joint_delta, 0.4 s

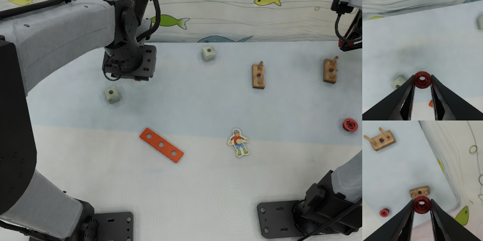R joints -27 118 103 -73 -12 -87, 375 -383 110, 12 17 -98, 86 -51 2, 33. L joints -19 97 65 -43 0 -8, 335 115 69, 24 -8 -97, -19 -98 3, 33. Camera -8 50 574, 40 -5 -92, -7 -100 3

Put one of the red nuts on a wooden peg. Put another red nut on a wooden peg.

R492539501532514466490 L416539570478487441493
